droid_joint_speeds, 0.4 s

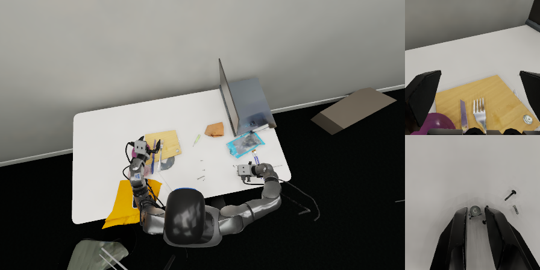R joints -44 -71 78 37 40 -40 58, 210 -235 21, 0 59 -80, 100 2 2, 17. L joints -26 31 24 -25 -18 64 -22, 362 215 167, 92 -23 -32, -23 -97 3, 82. Camera 67 -46 1056, 33 1 -94, -1 -100 -1

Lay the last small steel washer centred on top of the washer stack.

[0.01, 0.06, 0.01, 0.03, -0.03, 0.01, -0.05, 0.79, 0.00, 0.00, 0.00, 0.00, 0.00, 0.00, 0.00, 0.00]
